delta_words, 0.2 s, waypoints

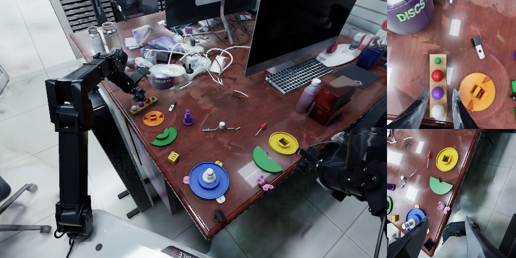R 305 472 265, 3 82 57, 78 34 -53, 57. L -224 592 698, 36 88 31, 66 0 -75, 39. Camera 654, 0 75 66, 100 0 0

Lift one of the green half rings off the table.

R left 8 down 9 away 31 tipnear 6 cw 20 tipleft 14 open 10 L left 5 up 5 away 13 tipaway 2 ccw 5 tipright 1 close 1
